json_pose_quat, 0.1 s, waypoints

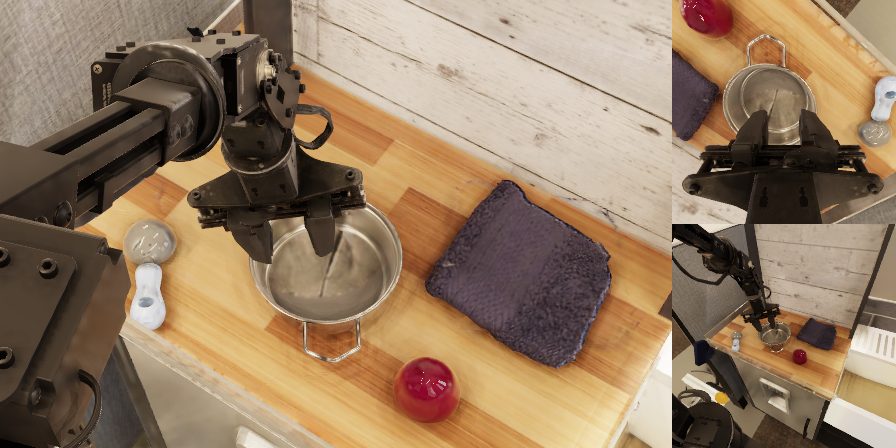R 273 60 68, 12 -9 -99, -57 81 -14, 26. Camera 9 -140 599, 45 29 -85, 53 -85 0
{"arm": {"position": [0.273, 0.060, 0.068], "rotation": [0.044, -0.305, 0.949, -0.061], "gripper": 0.026}}

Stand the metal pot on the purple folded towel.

{"arm": {"position": [0.265, 0.072, 0.060], "rotation": [0.036, -0.304, 0.950, -0.060]}}
